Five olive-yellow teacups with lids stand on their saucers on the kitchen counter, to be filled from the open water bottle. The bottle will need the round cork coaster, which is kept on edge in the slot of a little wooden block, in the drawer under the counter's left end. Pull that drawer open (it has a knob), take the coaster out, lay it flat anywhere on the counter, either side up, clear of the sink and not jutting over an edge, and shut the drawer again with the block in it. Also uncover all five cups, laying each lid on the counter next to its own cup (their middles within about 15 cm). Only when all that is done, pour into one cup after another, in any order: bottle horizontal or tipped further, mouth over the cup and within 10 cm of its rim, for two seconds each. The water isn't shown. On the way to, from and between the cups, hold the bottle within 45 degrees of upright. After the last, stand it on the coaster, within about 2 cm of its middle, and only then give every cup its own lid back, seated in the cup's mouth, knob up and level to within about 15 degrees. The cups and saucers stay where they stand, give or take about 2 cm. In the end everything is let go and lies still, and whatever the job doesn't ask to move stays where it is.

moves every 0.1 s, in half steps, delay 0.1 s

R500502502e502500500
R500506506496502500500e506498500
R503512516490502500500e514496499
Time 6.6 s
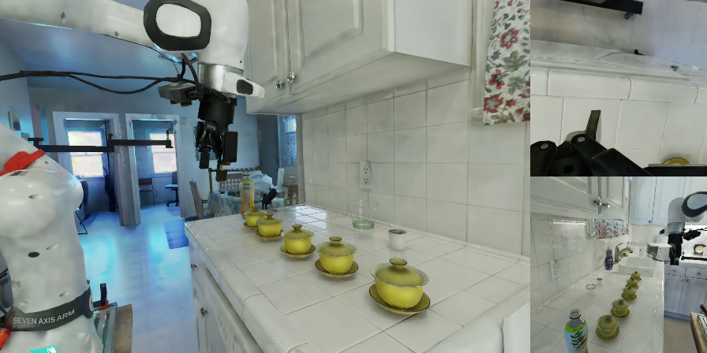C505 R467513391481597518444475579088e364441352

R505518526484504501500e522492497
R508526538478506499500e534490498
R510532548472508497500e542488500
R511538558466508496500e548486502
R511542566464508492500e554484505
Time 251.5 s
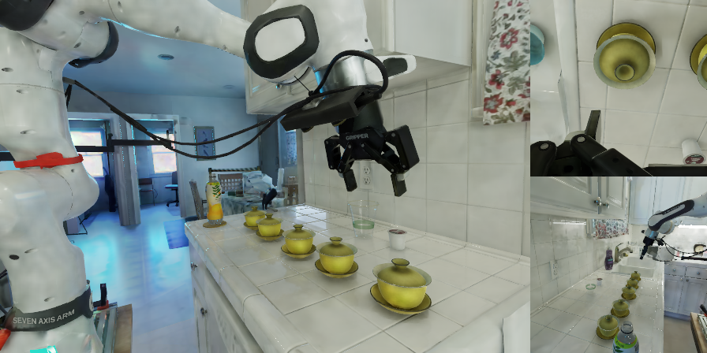C505 R542520362527595514447502585088e409435370

R486510501502504508500
R490508500502504508500
R492506500502504506500
R496502498502504504500
hold
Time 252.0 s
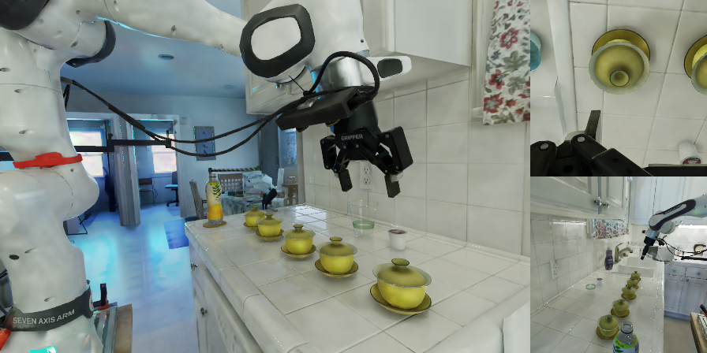C505 R541522362525596515449501586088e408435370

hold
hold
R504498502
R504498502
R504498500
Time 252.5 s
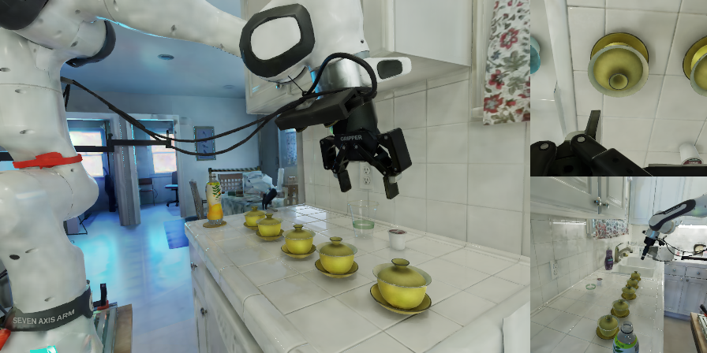C505 R540522362525596515449500586088e408435370

R504498500
R504498498
hold
hold
hold
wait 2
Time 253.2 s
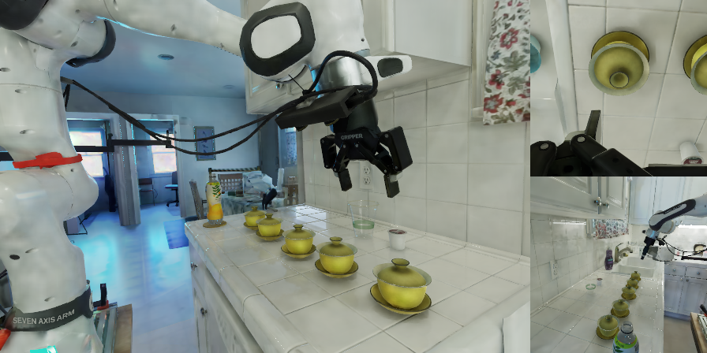C505 R541521362525596515449500586088e408435370

hold
hold
hold
hold
hold
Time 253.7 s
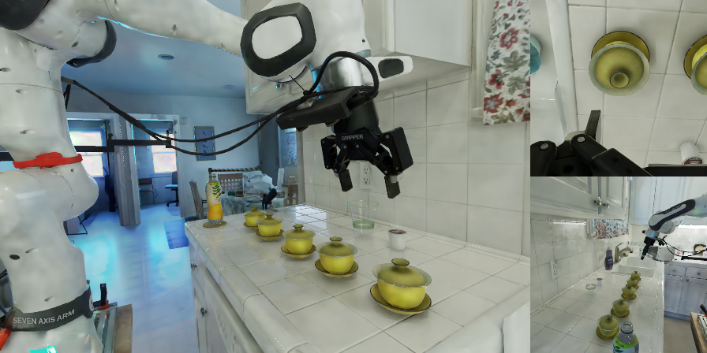C505 R541522362525596515449500586088e408435370

hold
hold
hold
hold
hold
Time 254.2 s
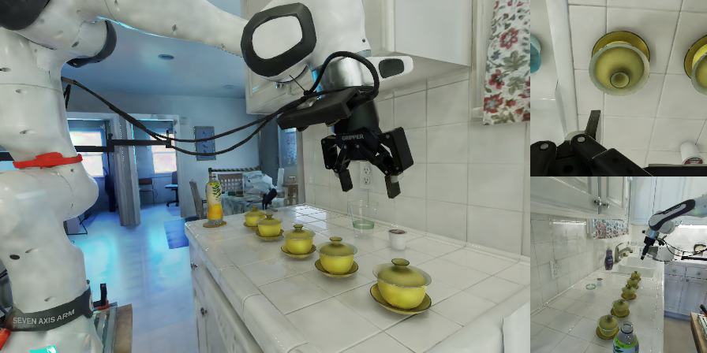C505 R541522362525596515449500586088e408435370

done
